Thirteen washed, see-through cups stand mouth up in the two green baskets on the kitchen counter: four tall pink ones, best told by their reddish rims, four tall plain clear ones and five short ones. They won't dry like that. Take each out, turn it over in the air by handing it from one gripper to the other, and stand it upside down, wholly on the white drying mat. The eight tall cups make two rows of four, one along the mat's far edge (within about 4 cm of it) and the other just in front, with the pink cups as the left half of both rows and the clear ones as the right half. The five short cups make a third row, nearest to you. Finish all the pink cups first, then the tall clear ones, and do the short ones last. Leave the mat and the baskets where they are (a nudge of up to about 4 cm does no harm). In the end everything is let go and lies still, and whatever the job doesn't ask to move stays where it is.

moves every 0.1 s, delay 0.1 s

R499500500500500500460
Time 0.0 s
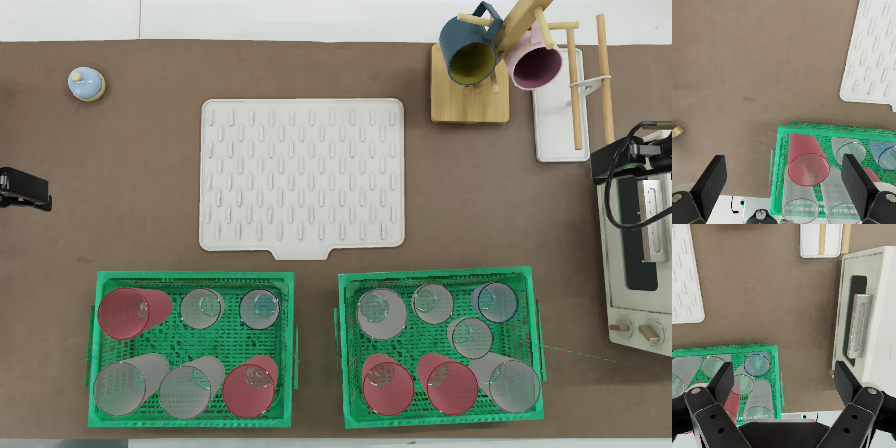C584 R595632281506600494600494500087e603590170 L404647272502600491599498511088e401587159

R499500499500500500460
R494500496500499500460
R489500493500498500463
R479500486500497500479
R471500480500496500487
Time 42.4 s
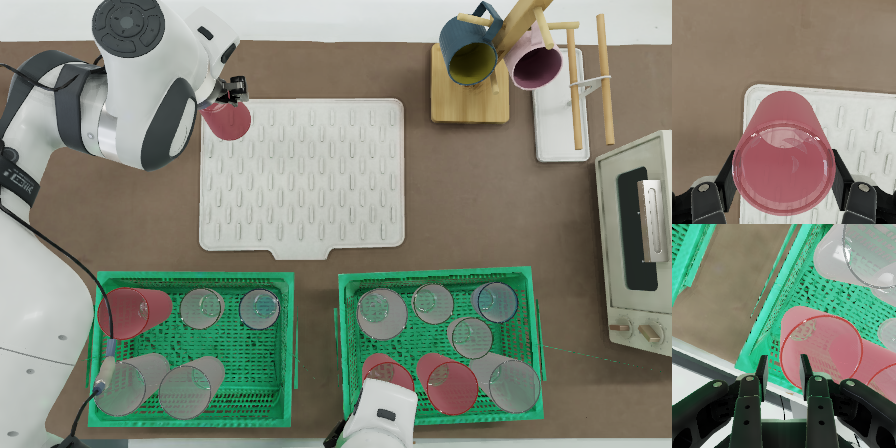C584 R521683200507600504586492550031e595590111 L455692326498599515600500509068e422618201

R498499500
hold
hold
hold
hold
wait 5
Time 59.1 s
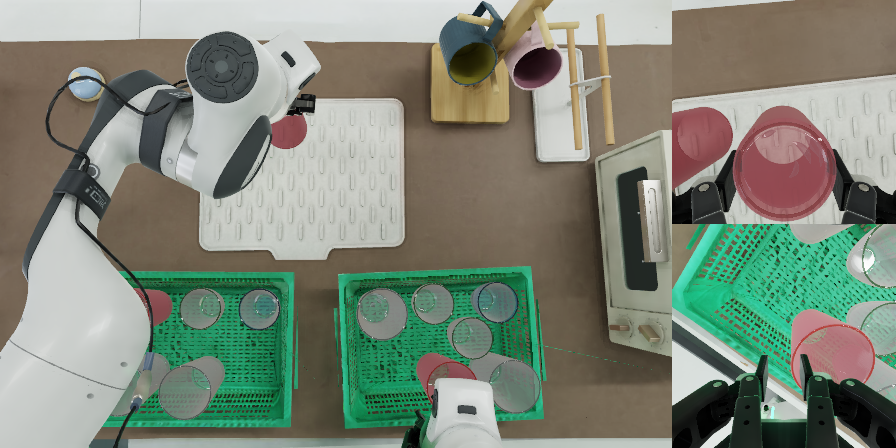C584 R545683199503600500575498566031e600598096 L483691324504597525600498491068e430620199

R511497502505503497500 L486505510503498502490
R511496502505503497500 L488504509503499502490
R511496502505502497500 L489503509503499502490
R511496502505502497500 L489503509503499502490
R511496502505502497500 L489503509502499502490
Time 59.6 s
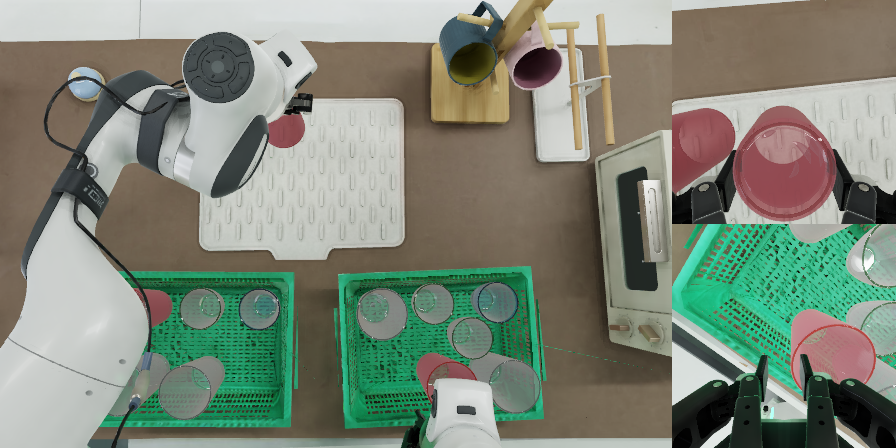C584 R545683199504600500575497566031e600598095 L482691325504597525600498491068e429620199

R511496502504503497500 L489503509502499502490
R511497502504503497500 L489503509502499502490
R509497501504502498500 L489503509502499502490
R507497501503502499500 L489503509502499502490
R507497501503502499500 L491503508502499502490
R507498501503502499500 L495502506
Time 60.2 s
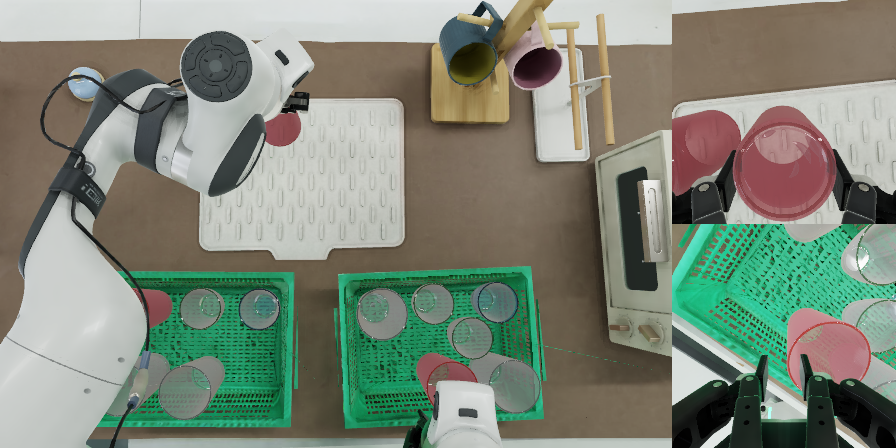C584 R546683199505600502575495566031e601598095 L480692326503597526600500491068e429620199

R507498501503502499500 L500501503
R506498501502502499500 L502500501
R506497501502502499500 L502500501
R506497501502502499500 L502500501
R506497501502502499500
R506497501502502499500
R506497501502502499500
R505498500
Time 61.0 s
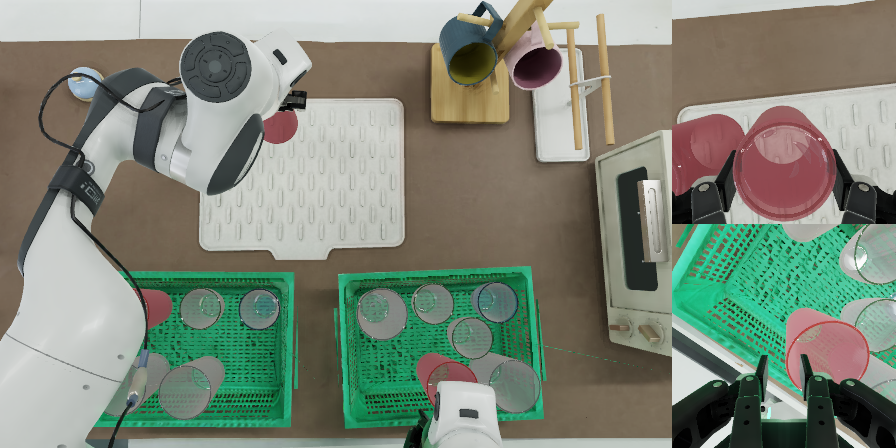C584 R546683199505600503576494565031e601598094 L479692327502596527600501491068e429620200

R504498500
R503499499
R502500500
R502500500
hold
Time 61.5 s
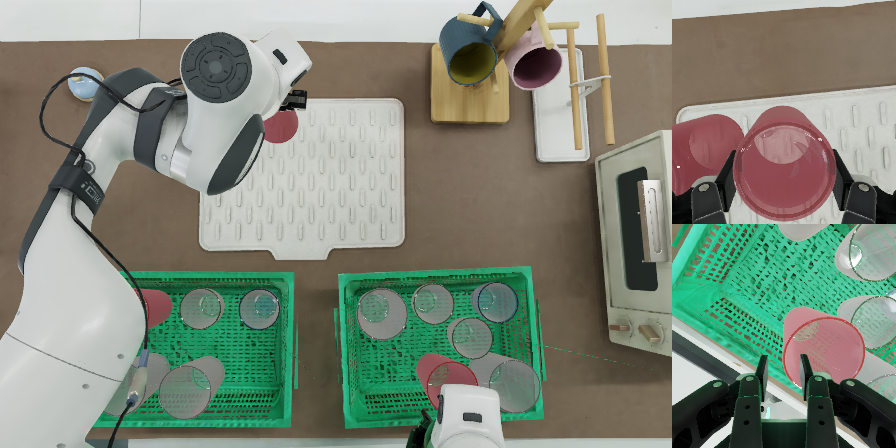C584 R547683199506600504576493564031e602599093 L479692327502596527600500492068e429620200

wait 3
R502510501 L502500495
R502520501 L503501490
R502529501 L503502490
R500533501 L501503491
R498529500 L499502492
R494523499 L498502492
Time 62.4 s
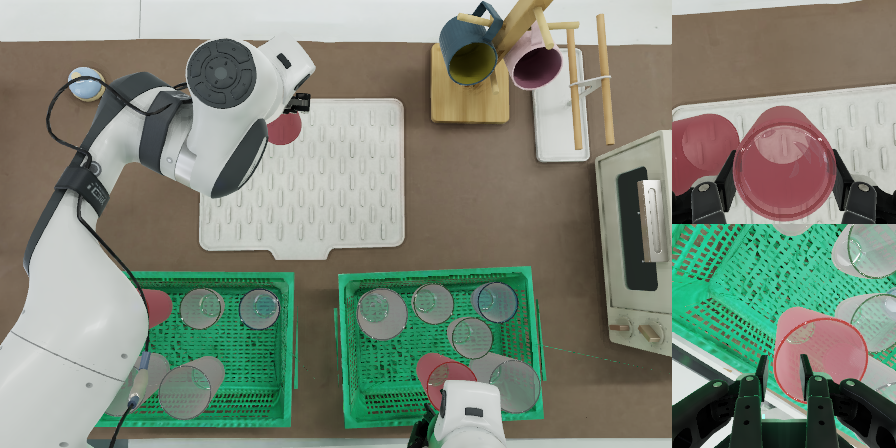C584 R550689200507600506576491564031e602599093 L481694327502596527600500492068e429620200

R491515499497500501468 L498501493
R489509499497500502468 L498500493
R489506499497500502471 L498499493500500501514
R489504499497500502488 L498498493500500501512
R489503499497500502493 L498498492500500501512
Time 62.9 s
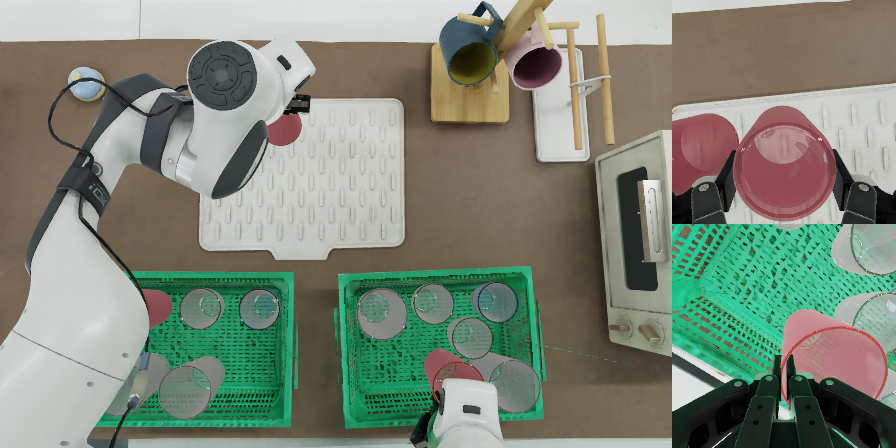C584 R551692200508599507576490564007e602599093 L481695327502596528600500492070e429620200

R489502499497500502493 L498497492500500500507
R489495499497500502493 L498493491
R489488499497500502493 L497489491
R489466499497500502493 L497477490
R489445499497500502493 L497467490
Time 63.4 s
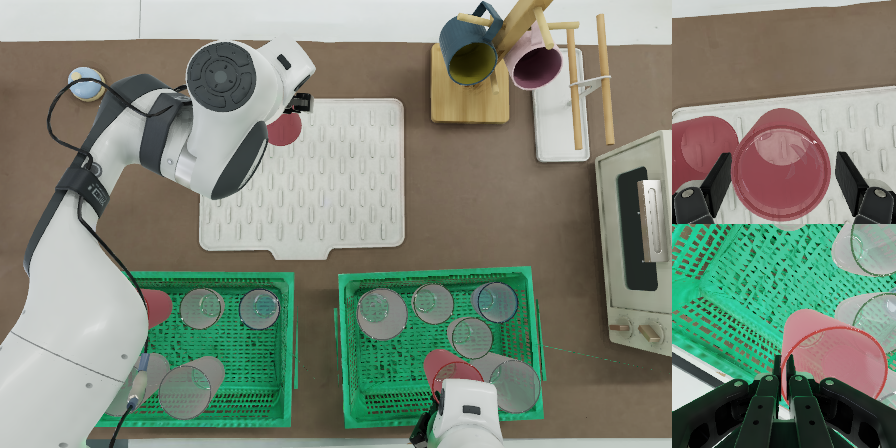C584 R551692200507599507576490564007e603599093 L481693327503596529600500492080e429620199

R491428500496501503493 L497459489498500500500
R492419501496501505493 L497455488497500498500
R490418507494503511493 L497454485495500491507
R488420513492505516493 L497456481494501484507
R482426524489506520493 L496457473493502477507
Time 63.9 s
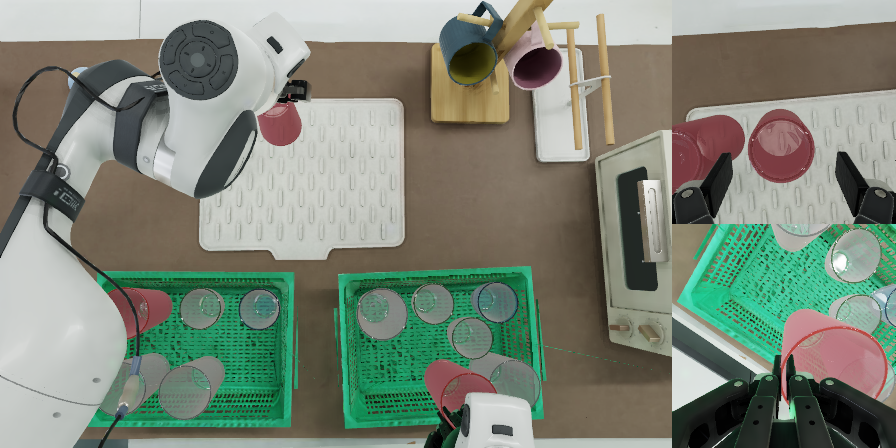C584 R548667201499600504578498562007e605599093 L481679326507595530600495493084e426615196

R474432533487507524493 L493459465492504474500
R464443544485506526493 L492460456493504473500
R459452552483506527493 L492460451494504472500
R458465555483505525493 L494465449495504474500
R460474554484504524493 L494471449496504476500
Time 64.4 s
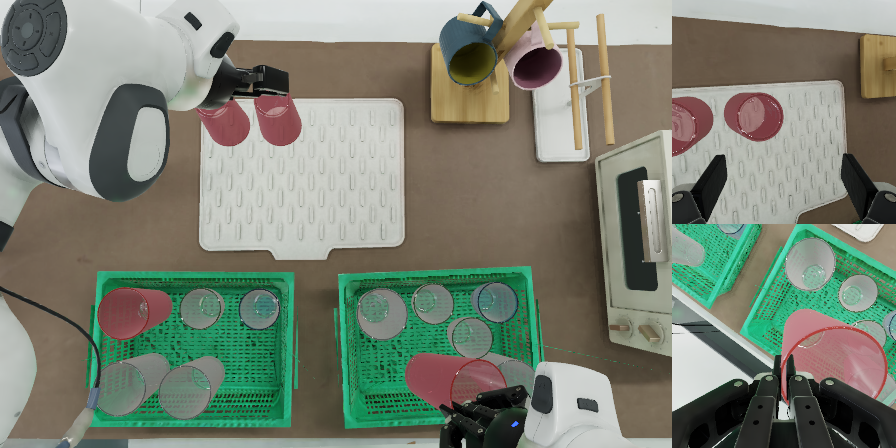C584 R542645211471596497581526553007e606593103 L479662319538589523592462493087e416604190

R465481546487503520493 L495479456497503480500
R466485546489503520493 L495482459497503480500
R465487547490503521493 L496483460498502479500
R469488542492502520493 L496485465498502481500
R469490545492503521493 L495486463498502480500
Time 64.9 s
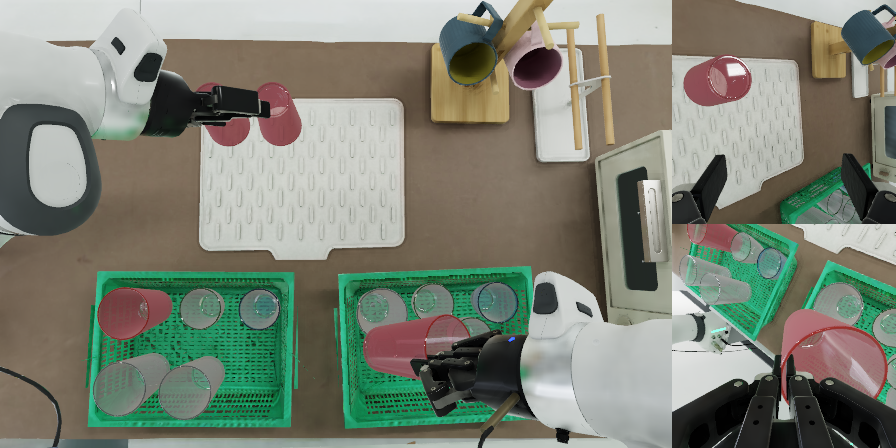C584 R532641225449585487575552541007e604587121 L478654307561577518579439493087e408595178

R467491548492503522493 L495485461498502478500
R470492545493503520493 L496486463498503481500
R469493547493503521493 L495487462498503480500
R468493550492503522493 L496486461498502478500
R470493546493503520493 L497487464499502480500
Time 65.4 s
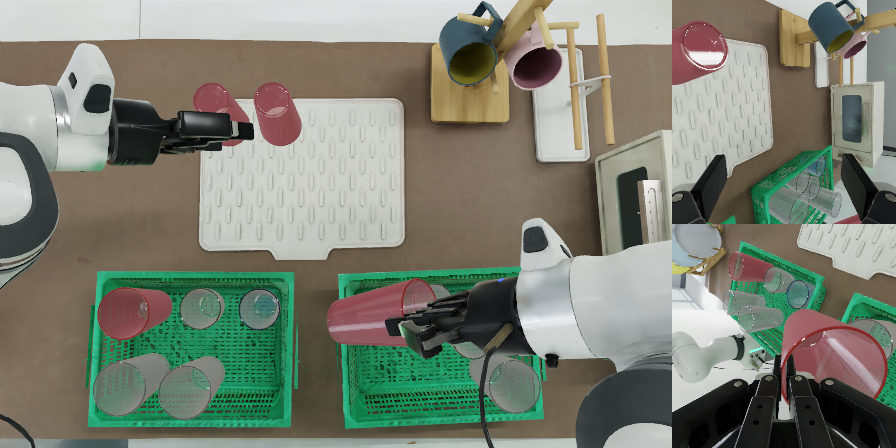C584 R523640237431571484564570531007e603585134 L476651297577562515563422495087e405591171

R470493549493503521493 L495489463499502479500
R468493552493504522493 L495488462499502477500
R470492547494503521493 L496487466500501479500
R470493550494504522493 L494487466500501478500
R469493550494504523493 L494485467500501476500
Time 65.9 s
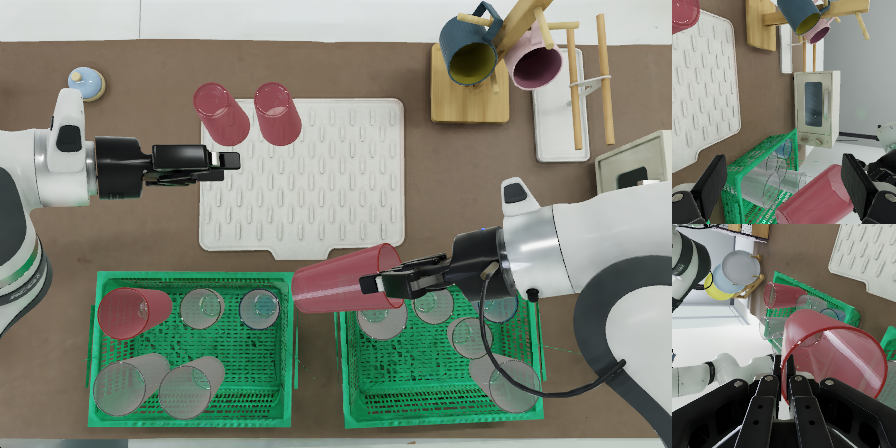C584 R515640250416552483549585519007e601585147 L475651287590542511543410498087e403589165

R473493545495504520493 L495484471501500479500
R475494543495504520493 L494485474502500480500
R477493541495504519493 L495483477502499481500
R479492538496504519493 L495482479502499482500
R484493532497503515493 L495482484503499485500
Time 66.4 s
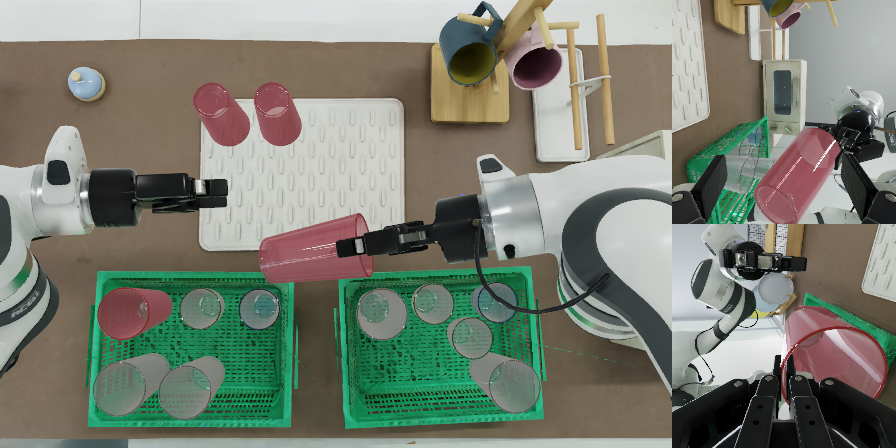C584 R508639260407533485532594509007e600586158 L474651278597523508523403501087e402588163

R486493529498503515493 L495482487503498486500
R487491526498502514493 L496481489503498487500
R488491525498502514493 L496481490503498488500
R488491524498502513493 L495481491504498488500
R490492522499501512493 L495481493504498490500
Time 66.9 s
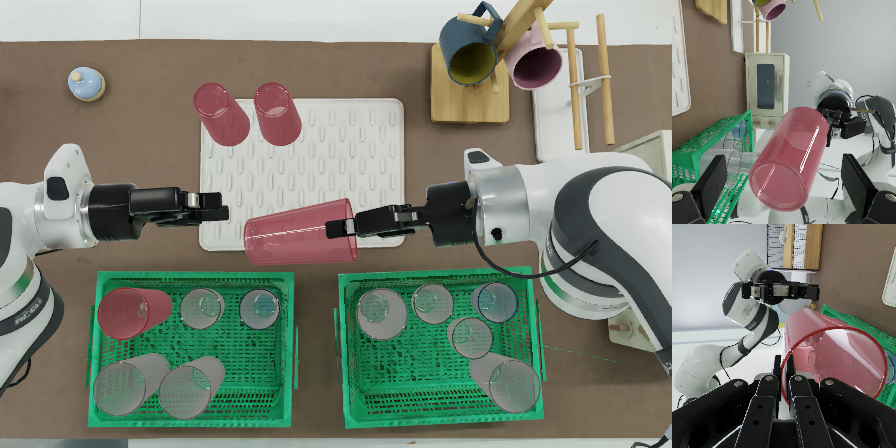C584 R504639266403522488522598503007e599588164 L473652274599513507512401503087e401588163

R490492521499501512493 L495481493504498490500
R490492522499501513493 L495481493504497489500
R491492520500501512493 L496481495504497490500
R492493519500501510493 L496482496504497491500
R493492517501500509493 L496481497504497492500
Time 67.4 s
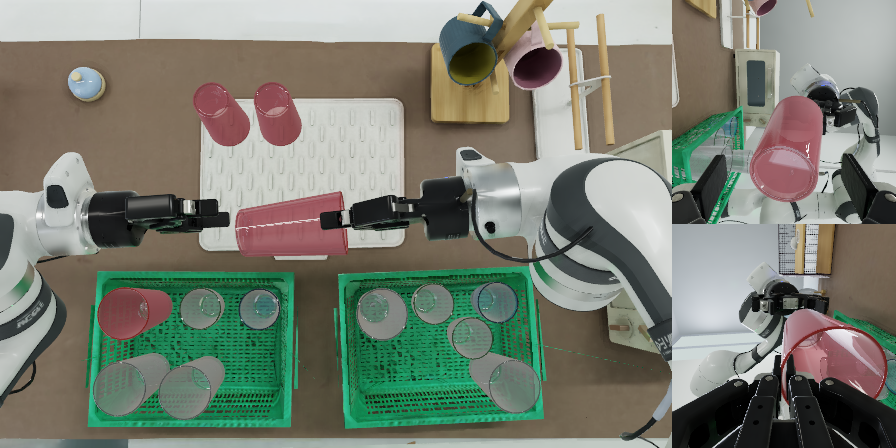C584 R503639268402515490515599500007e598589167 L473651272600507507507400504087e401588163

R494491516501500508493 L496481499505497493500
R494491515501500508493 L496481499505497494500
R494492515501500508493 L495481499505497494500
R495492515501500507493 L495481499505497494500
R495492515501500507493 L496481499505497494500
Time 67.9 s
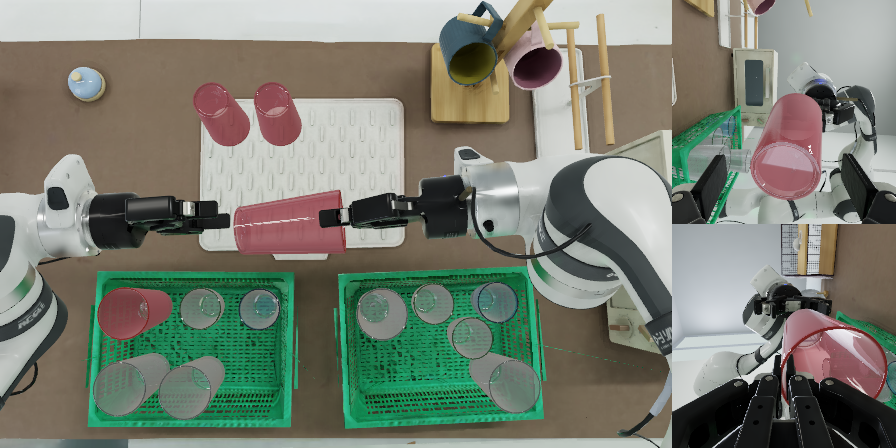C584 R502639269401513490513599499007e598589167 L473651272600506507506400504087e401588163

R495492515502500507493 L496481499505497494500
R495492514501500507493 L496481499505497494500
R495493514501500507493 L496481499505497494500
R495493514501500507493 L496481499505497494500
R495493514501500507493 L496485498504498495500
R495493514501500507493 L498490498502499497500
R495493514501500507493 L500495499
R496495513501500506493 L501498500
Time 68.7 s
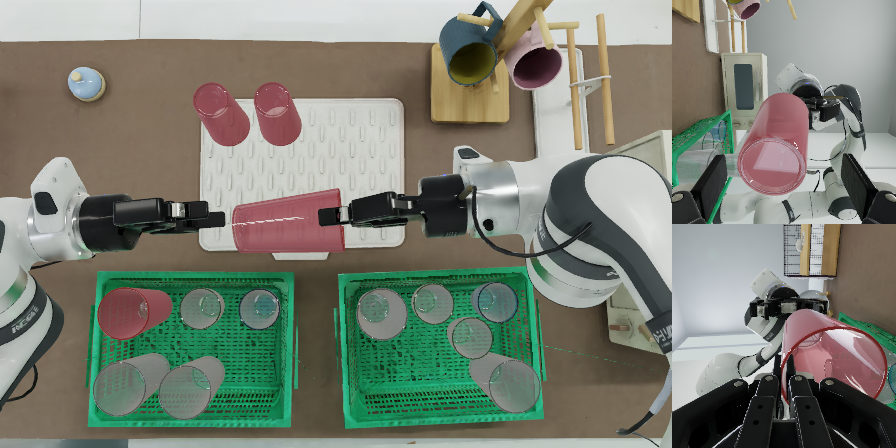C584 R502638269401511491512599499007e598589168 L472647271600501509501400501087e401587161

R497497510501500504493 L501499501
R499498507 L501499501
R500497503 L501499501
R501496501 L502498501
R501496500 L502498501
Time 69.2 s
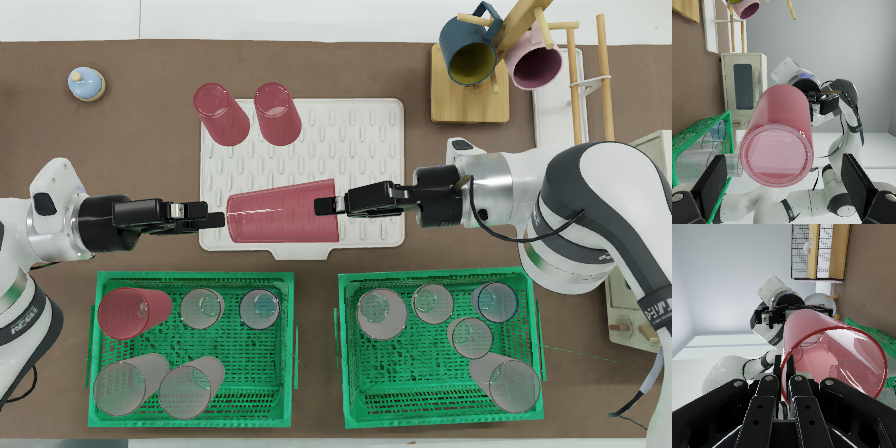C584 R501638272401508491508600500007e597591171 L471647271600501509501400501087e401587161

R501497500 L502499501
R501497500
R501497500
R501498500
hold
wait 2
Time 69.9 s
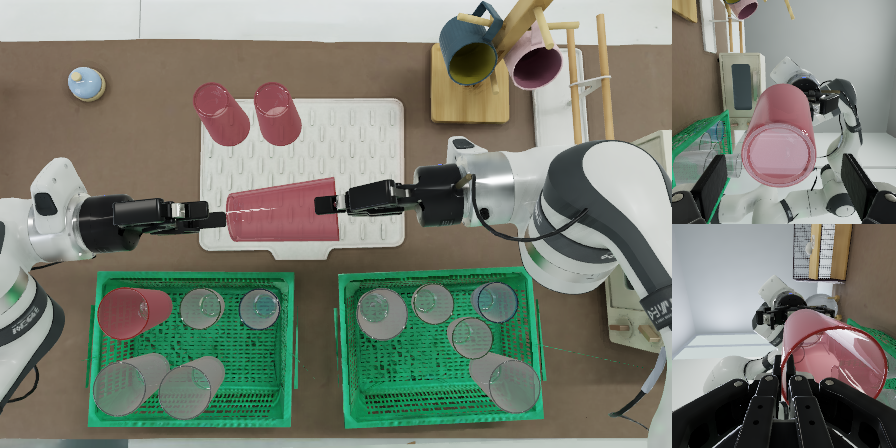C584 R501637273401507491507600500007e598591171 L472646271600500509500400501087e401587161

hold
hold
L510501502
L520502503500499500500
L528503504
L532505506
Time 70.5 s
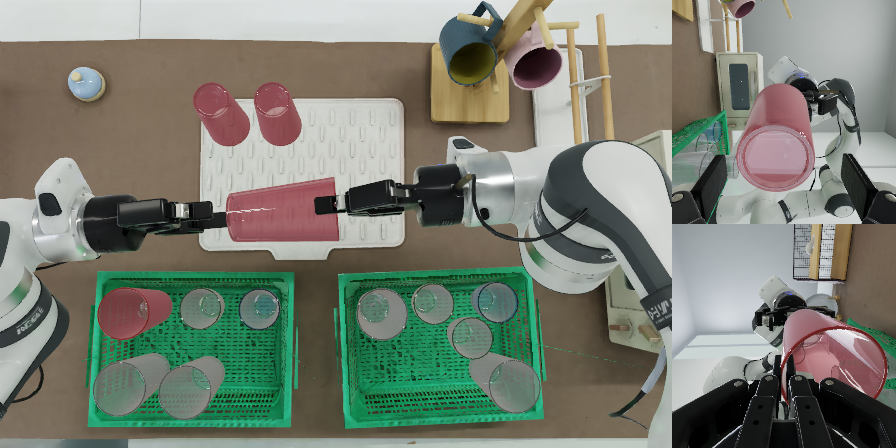C584 R501637272401507491507600500007e598591171 L474646271600499509499400500087e401587161

L527506506
L521505507
L511505508500499501460
L505504509500499501460
L502504509500499501460
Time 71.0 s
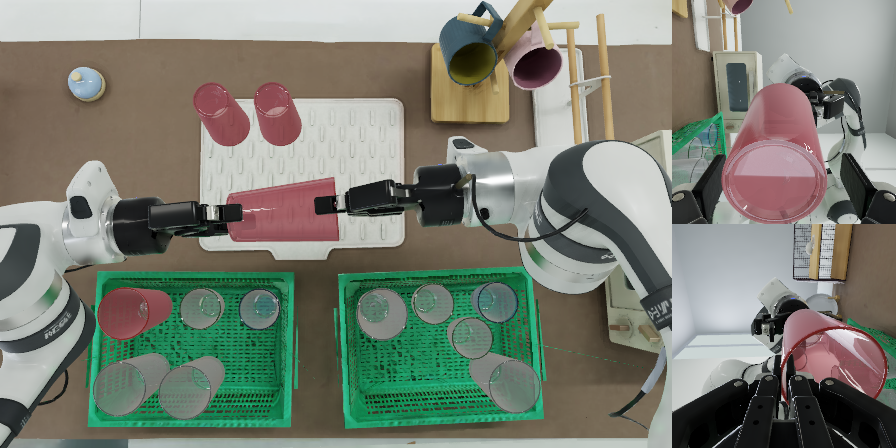C584 R501637273401507491507600500007e598591171 L482646271600499509499400501078e403587161

R500502498 L502502507500500500460
R500503498 L501502507500500500460
R500502498 L500502507500500500460
R501502498500499499525 L500502507500500500460
R501502498500499499525 L499502507
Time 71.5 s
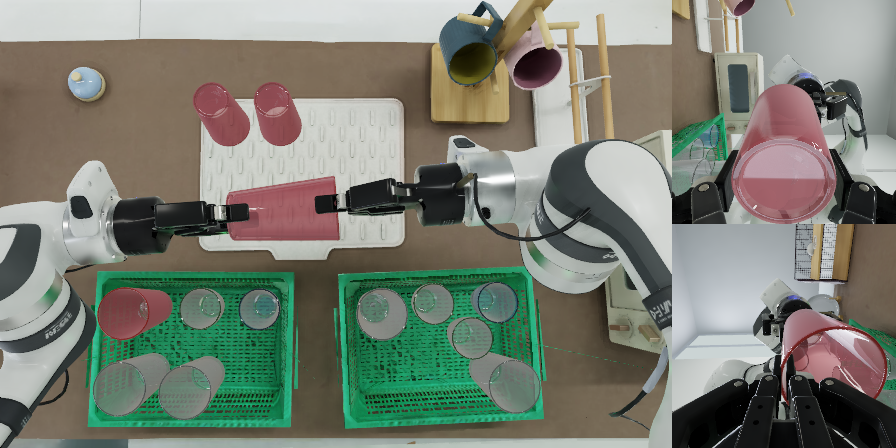C584 R501637273401506491506600500007e598591171 L482646271600499510499400501068e403587161

R504502498500499499525 L496502507
R507503499500500499512 L493502506
R520503501 L492502506
R532503501 L493502505
R543504501 L495503504500501505490
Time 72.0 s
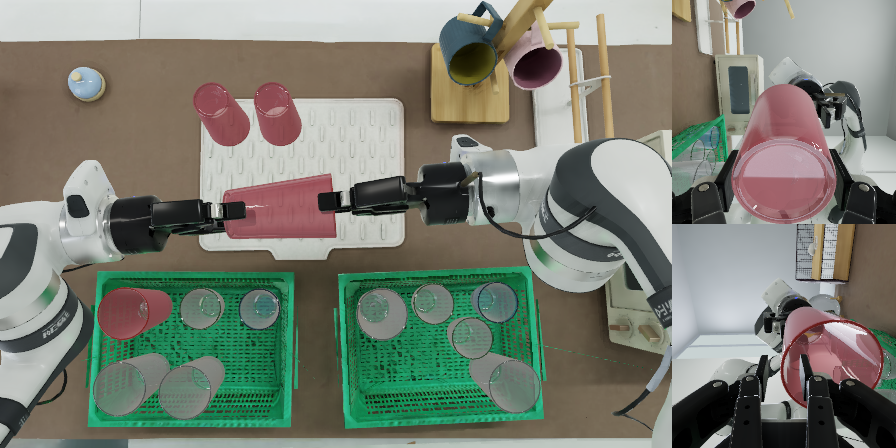C584 R503636273401506491506600500031e598591171 L481646272599499510499400501068e403587161

R550506500 L496503503499501510490
R541508496500499497500 L497503503499501511490
R541509494500499496500 L495501506498501517490
R542509492500498496500 L493499508497501523490
R533509491500498496500 L495497507498501520490
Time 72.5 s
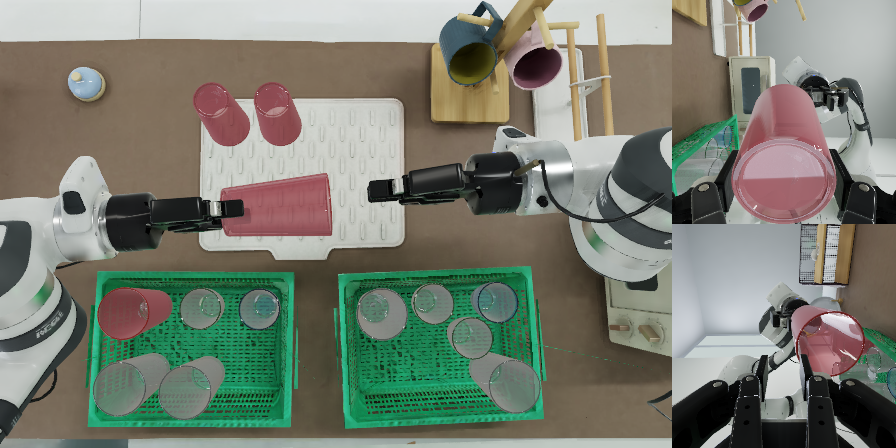C584 R519635277400503492503600500031e602591172 L479649273599509510509400501068e403587160

R533509492500499496500 L493495511498500522490
R533509493500499496500 L490499514497500525490
R531510492500499496500 L486501518497500529490
R530509492500499497500 L484500522497499530490
R523509492500499497540 L483501525497499530490
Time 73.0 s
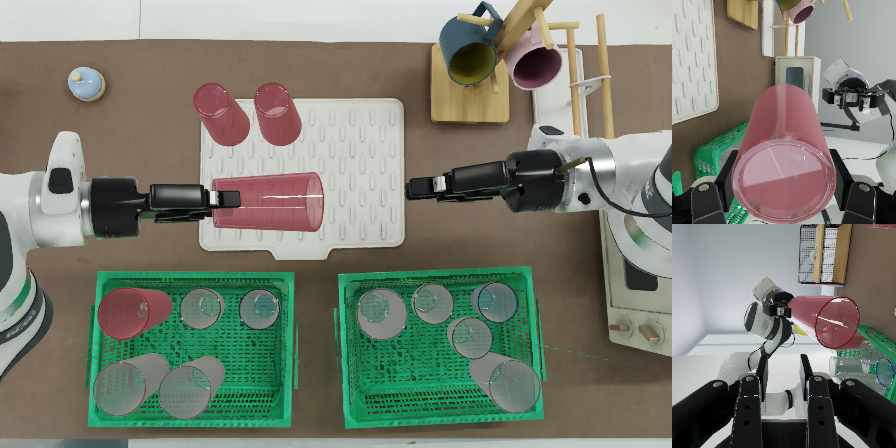C584 R530635278400503492503600500031e604591172 L475649276592537508537407503068e403586157

R516510491500498497540 L483503526497499530490
R509511491500498497540 L483509528497498530490
R505511491499498498540 L483515531498498529490
R504511491499498498527 L483523534498498529490
R504511492499499498514 L484528536498499529490
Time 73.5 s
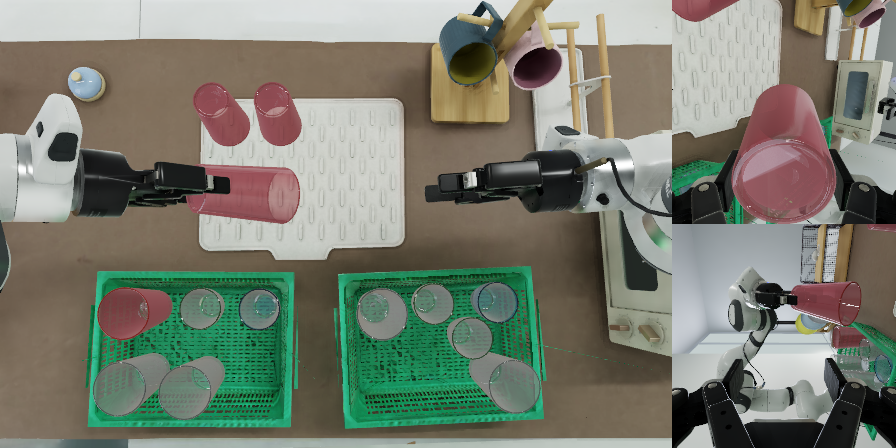C584 R534635277400502491502600501079e605591172 L468651280572569506569428506068e404587159

R504511493 L484534537498498529490
R504510494499499499500 L484537538498498529490
R504510494 L484540537498498529490
R504509495 L485542536499498528490
R504509496 L490529530500498520490
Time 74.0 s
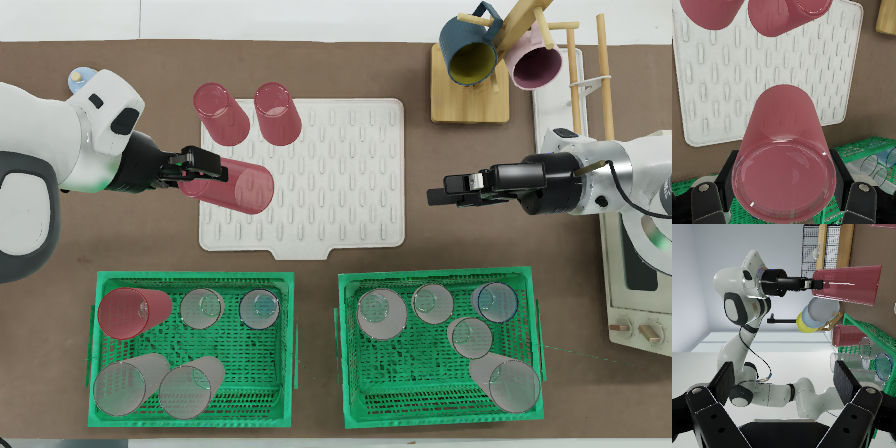C584 R535635276400501491501600500087e605591172 L461665287542591502590458507068e406590169

R504509496499499500500 L490530527500498520490
R504509496 L487532525500498523490
R503509497 L487535523499497526490
R503509498 L490536521499497525490
R503509498 L493526519499498518490
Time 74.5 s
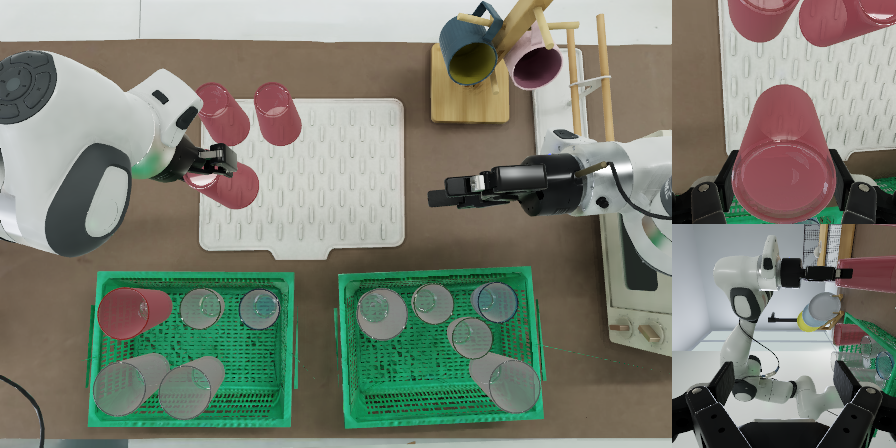C584 R535635276400501490501600500087e605591172 L458679291516599500599484507068e409595178

R503509498 L493522520500498513490
R503509498499500500500 L490518521501498510490
R503509498 L488514519501497508490
R503509498 L490511520502497506490
R503508498 L491509521502497505490
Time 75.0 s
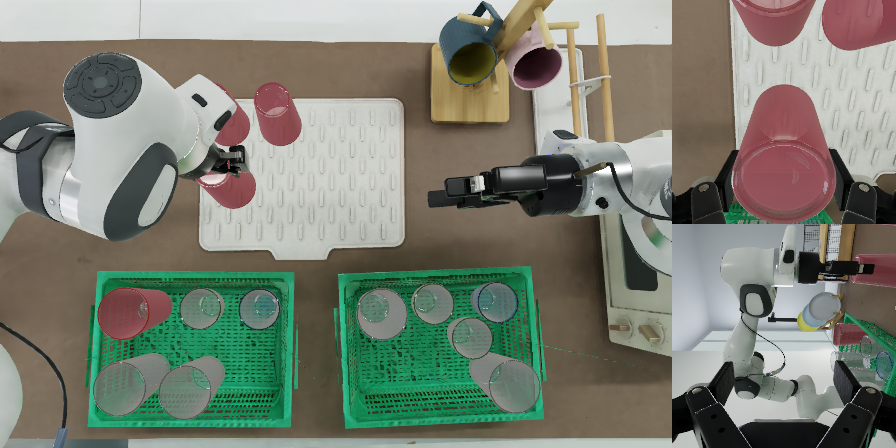C584 R535635276400501490501600501087e605591172 L458688294504600498600496507068e413600184

R503508498 L492507522502497505490
R502507499 L493506522502497504490
R501505499 L494506522502498504490
R500503500 L494505522502498504490
L493505523502498504490
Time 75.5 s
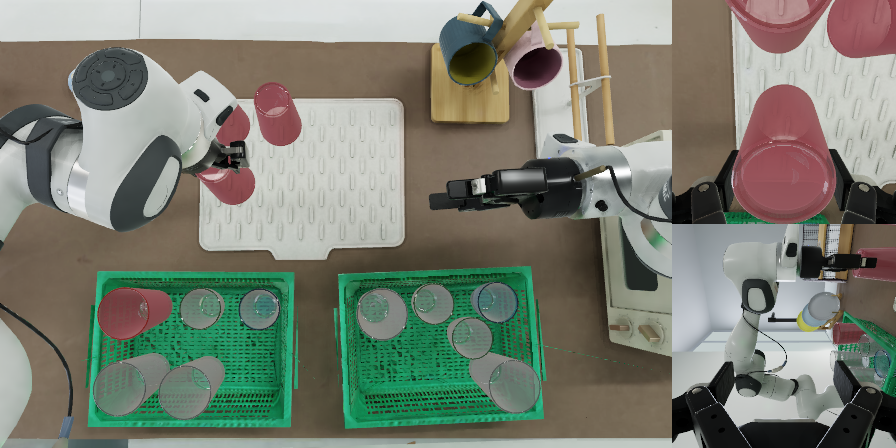C584 R536637275400500491500600500087e605591172 L457691296503600498600497508068e413602187

L493503521502498504490
L492502519502498504490
L492501516502498504490
L492500514502498504490
L492499513502498504490
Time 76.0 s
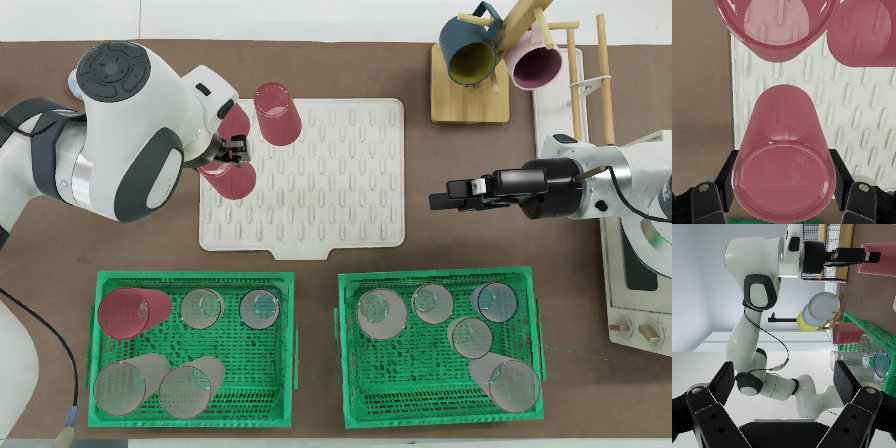C584 R536637275400500491500600500087e605591172 L457692299504600498600497508068e414603189

L493499513502498504490
L493499513502498505490
L493500513502498505490
L492500512502498504490
L492500512502498504490
L492500512502498504490
L492500512502498504490
L492500512502498504490
L492500512502498504490
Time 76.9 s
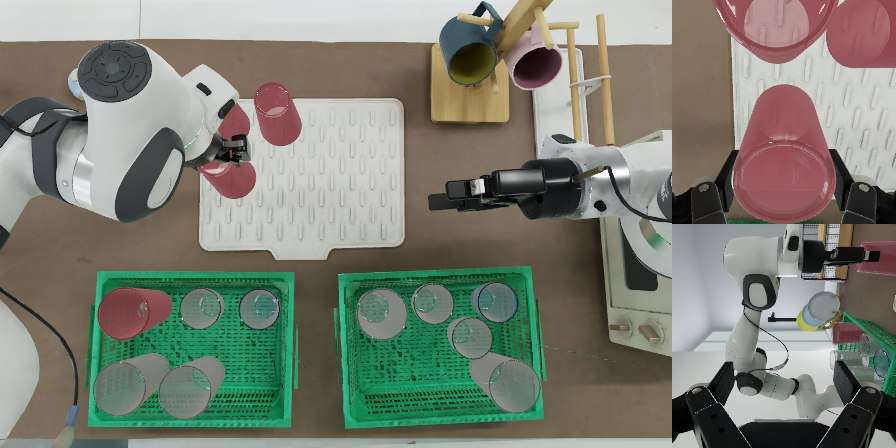C584 R536637275400500490500600499087e605591172 L457692299503600498600497508068e414603189

L494500511501498503490
L497501508
L498501505
L499500502
hold
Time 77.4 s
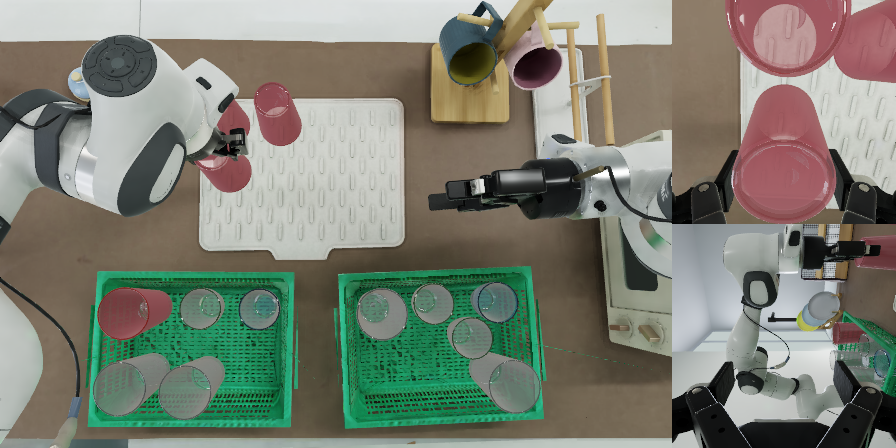C584 R536637275400500490500600499087e605591172 L456692302500600500600500509068e414605191

hold
hold
hold
hold
hold
hold
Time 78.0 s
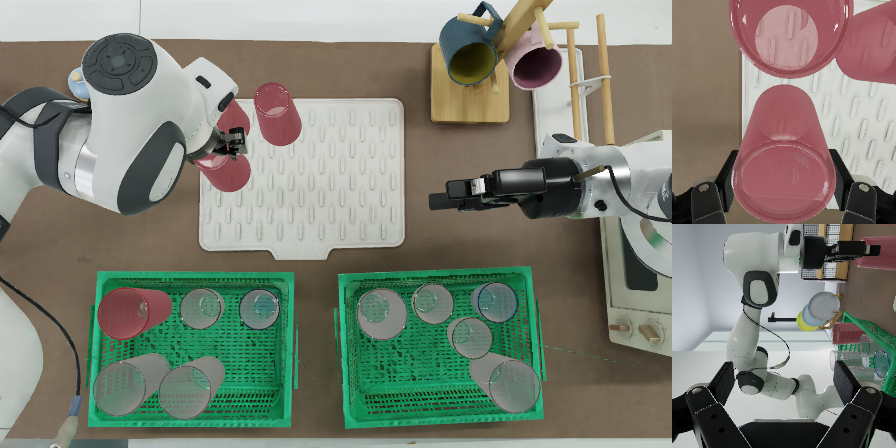C584 R536637275400500490500600500087e605591172 L455692302500600500600500509068e414605191

hold
L502501497
L504501493
L503503493
L502504494
L500506495
L499507495
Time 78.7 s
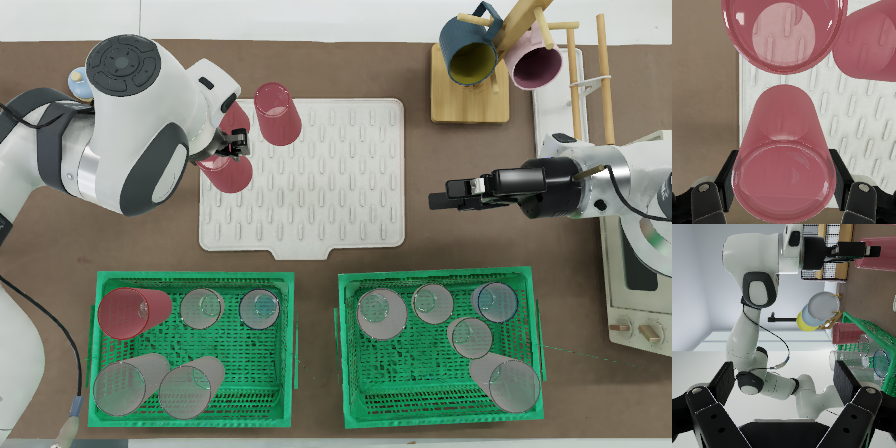C584 R536637276400500490501600500087e605591172 L456692301500600499600500510068e414605191

L500507496
L500507497
L500505497501500500514
L500503498501500500512
L500501498501500500512
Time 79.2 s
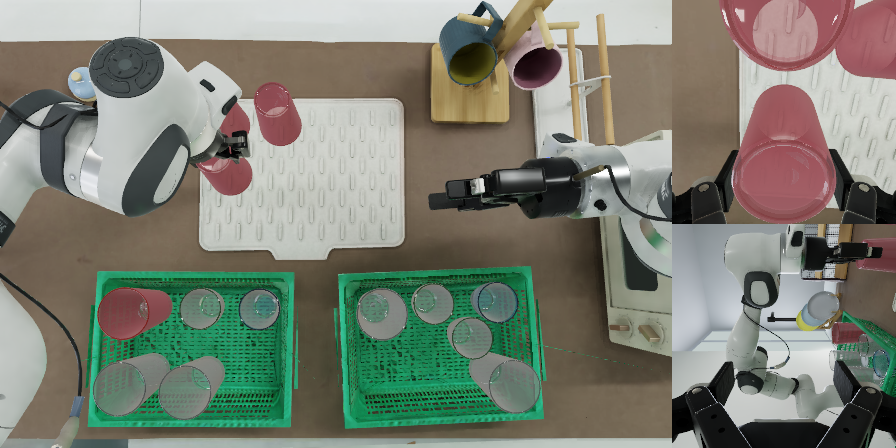C584 R536637275400501490501600500087e605591172 L456693301499600498600501510071e414605191

L501500498501500500507
L501496498
L501492498
L500480498
L500470497
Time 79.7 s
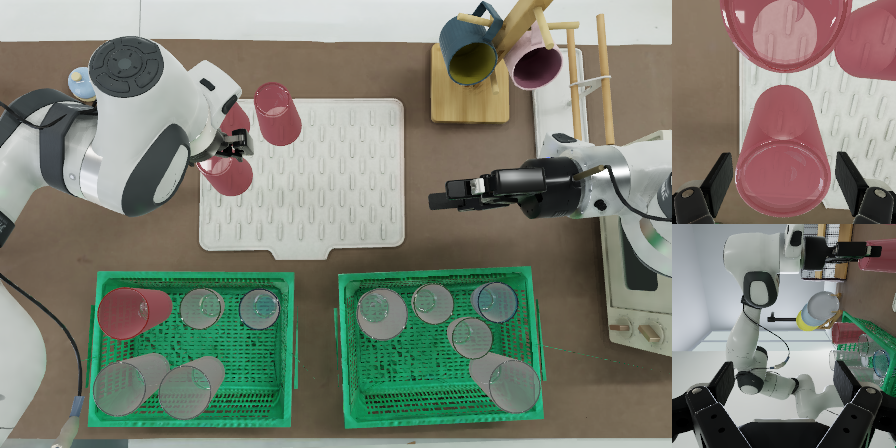C584 R536637275400501490501600500087e605591172 L456692301499600499600501510080e414605191

L498464493
L497462489
L492468475
L488475463
L488483461
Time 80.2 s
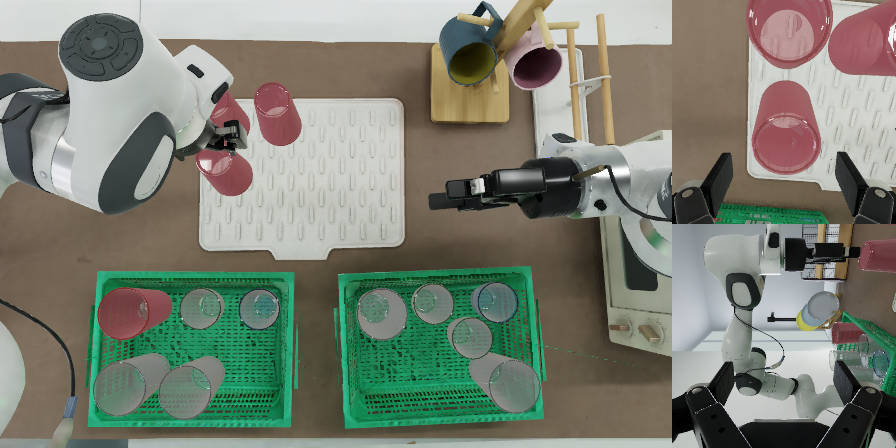C584 R536637275400501490501600500087e605591172 L455681300499600500599501510080e414602188

L484490453500501500500
L482494447500501500500
L480497443500500500500
L485499455
L485501454
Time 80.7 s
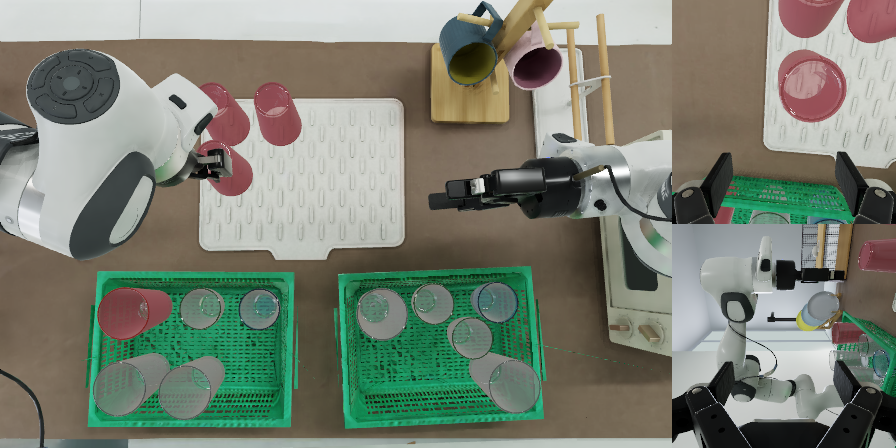C584 R536637275400501490501600500087e605591172 L450676287495600499599505510080e411595176

L485504452501500498500
L483506447
L488505457
L488505455501501497500
L487506452501501497500
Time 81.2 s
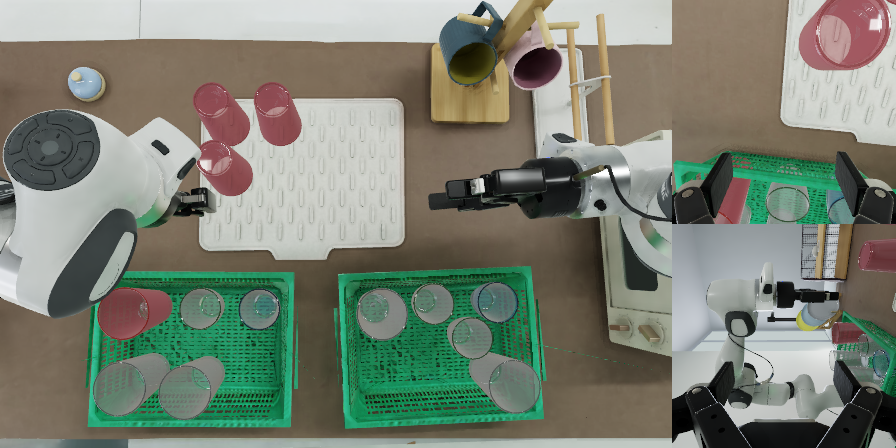C584 R536637275400501490501600500087e605591172 L445676274493600498599508510080e408589164

L485509447501501497500
L489508457502501496500
L487508455502501496460
L486509453502501496460
L484510449501501497460
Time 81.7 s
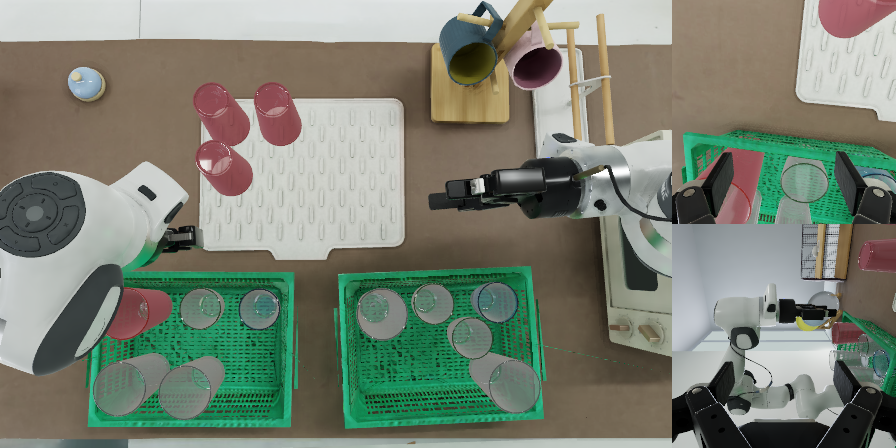C584 R536637275400501490501600500087e605591172 L440677261490600498599510510071e406586151

L488509458502501496470
L489509460502501496486
L490509463502501495492
L491509464502502495500
L492509467502502495500
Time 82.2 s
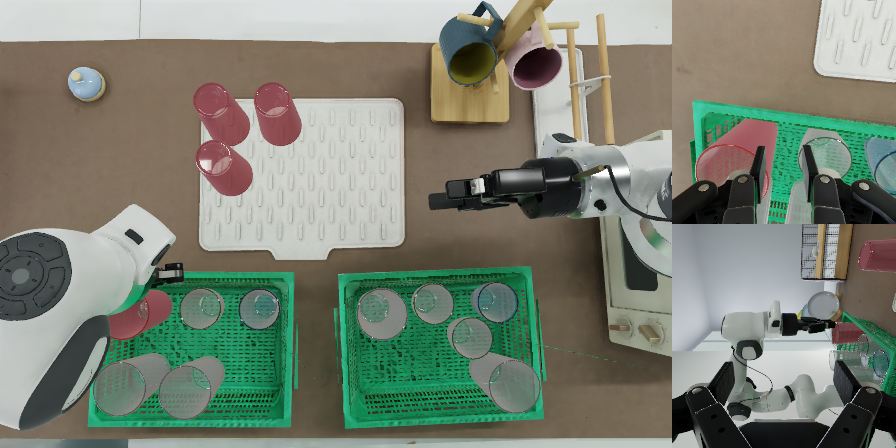C584 R536637275400501490501600500087e605591172 L435679249489599497599511511032e404584140

L494507473502501495500
L495507476502501495500
L496507479502501495500
L497507481502501495500
L498507482501501495500
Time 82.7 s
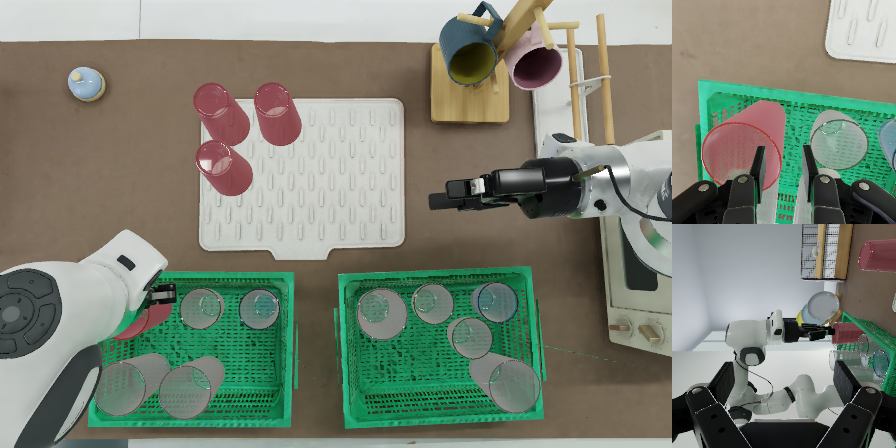C584 R536637275400501490501600500087e605591172 L432680242488599498599512511032e403584133

L498507482501501495500
L499506484502502495500
L500506485502502495500
L500506486502502494500
L501506487502501494500
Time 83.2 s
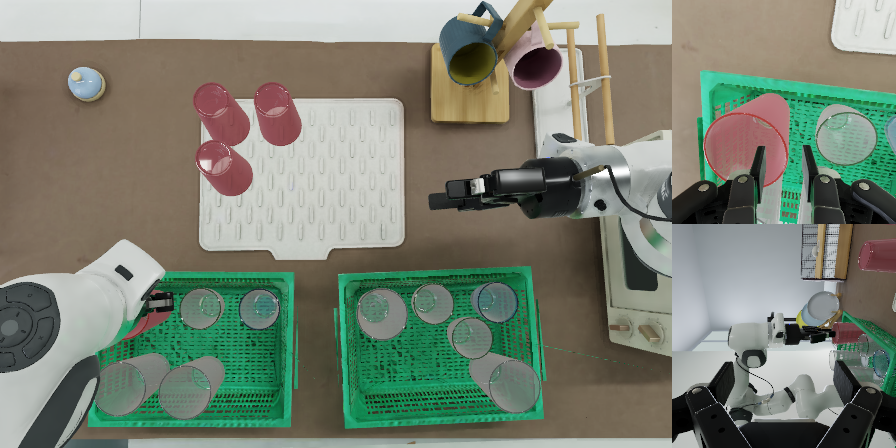C584 R536637275400501490501600500087e605591172 L431681239488599498599513510032e402585130

L501506489502501494500
L501505490501501495500
L502505491501501495500
L502504491501501495500
L502504491501501495500
L502504491501501495500
L502504491501501495500
L502504491501501495500
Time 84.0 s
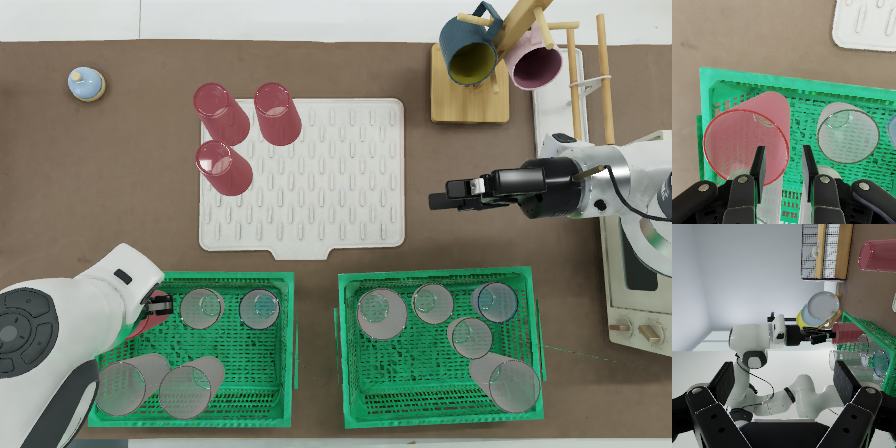C584 R536637275400501490501600500087e605591172 L431682238488599498599512510032e402585129

L500503493502501496500
L499502495502501497500
L499501497
L500500498
hold
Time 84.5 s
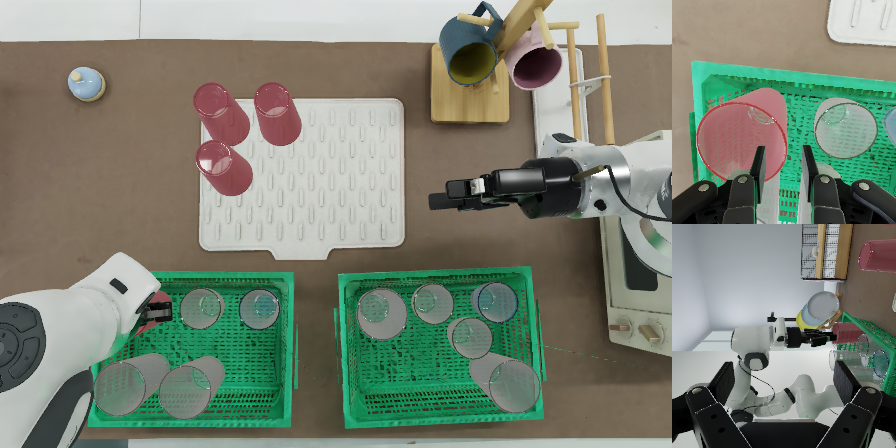C584 R536637275400501490501600500087e605591172 L431683236491600499599509510032e402585126

hold
hold
hold
hold
hold
hold
